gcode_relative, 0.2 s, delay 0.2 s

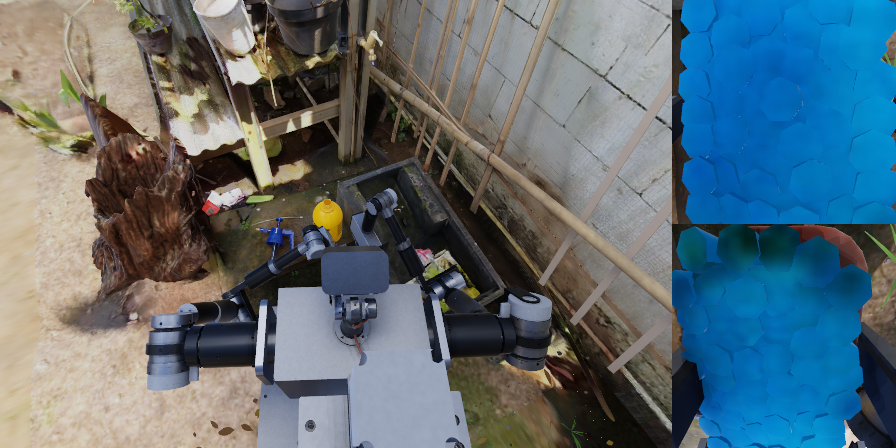R 415 -76 254, -3 8 -100, -93 -36 0, 48. L 388 1 249, 11 -32 -94, -94 -34 1, 82. Camera -198 40 1450, 53 -2 -85, -4 -100 0

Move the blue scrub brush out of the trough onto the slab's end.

T1 G91 G1 X0.3 Y-0.3 Z-0.5 A0.0 B0.0 C-0.1 S5.0
T2 G91 G1 X-0.4 Y-0.2 Z0.0 A0.0 B0.0 C0.0 S39.4
